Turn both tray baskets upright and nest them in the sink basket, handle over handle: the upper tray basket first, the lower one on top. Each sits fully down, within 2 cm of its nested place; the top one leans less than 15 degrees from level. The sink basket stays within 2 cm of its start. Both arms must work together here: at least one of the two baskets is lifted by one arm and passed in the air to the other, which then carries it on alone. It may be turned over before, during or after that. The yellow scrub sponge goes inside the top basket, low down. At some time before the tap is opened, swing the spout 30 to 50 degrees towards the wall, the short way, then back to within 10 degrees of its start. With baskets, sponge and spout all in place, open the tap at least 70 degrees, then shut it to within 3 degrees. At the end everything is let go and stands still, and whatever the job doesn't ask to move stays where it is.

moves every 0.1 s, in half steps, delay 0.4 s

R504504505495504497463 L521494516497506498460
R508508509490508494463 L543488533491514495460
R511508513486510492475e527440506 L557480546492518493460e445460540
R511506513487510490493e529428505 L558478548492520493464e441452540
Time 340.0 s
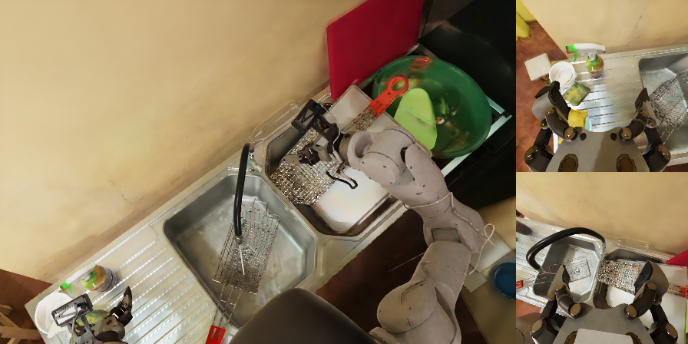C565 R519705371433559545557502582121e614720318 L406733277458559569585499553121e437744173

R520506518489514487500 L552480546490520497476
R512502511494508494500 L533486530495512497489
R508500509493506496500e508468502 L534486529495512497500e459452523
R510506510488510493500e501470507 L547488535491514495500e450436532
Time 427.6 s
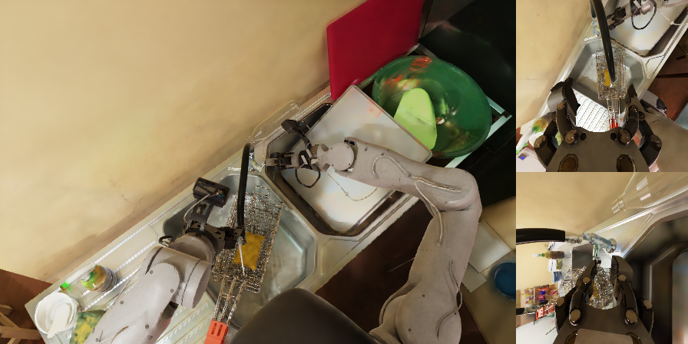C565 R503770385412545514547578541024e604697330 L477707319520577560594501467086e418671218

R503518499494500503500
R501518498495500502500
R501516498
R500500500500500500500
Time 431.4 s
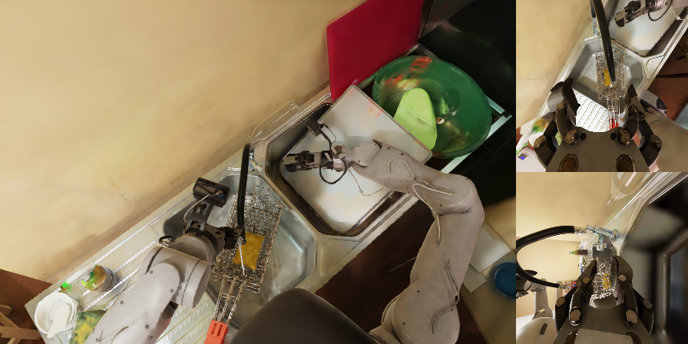C565 R515768384404527506528593523024e607701328 L477707319520577560594501467086e418671218

done
